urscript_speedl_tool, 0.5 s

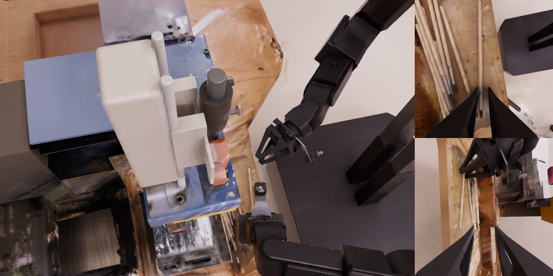R 138 944 402, -75 25 -61, -31 -95 0, 37. L 122 1006 247, -2 93 36, 100 1 3, 18. Camera 1019, 0 90 44, 100 0 0

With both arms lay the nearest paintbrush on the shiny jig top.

speedl(in_tool([0.002, -0.001, 0.000, 0.00, 0.00, 0.00]), a=5) # right
rq_move(160) # right
speedl(in_tool([0.001, -0.001, 0.006, 0.00, 0.01, 0.00]), a=5) # left
rq_move(212) # left
